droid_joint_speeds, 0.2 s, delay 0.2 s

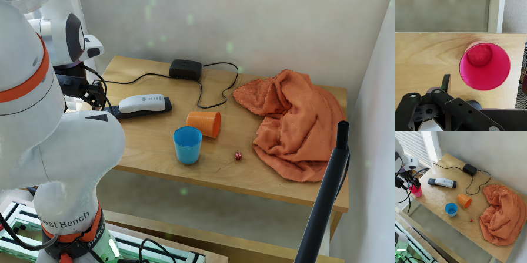R joints 32 -16 -5 -164 -4 148 25, 308 157 129, -2 -2 -100, -7 100 -2, 88. Camera -369 -380 876, 67 22 -71, 30 -95 0

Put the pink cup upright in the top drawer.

[-0.03, 0.01, 0.03, 0.00, 0.02, 0.01, -0.02, 0.00]
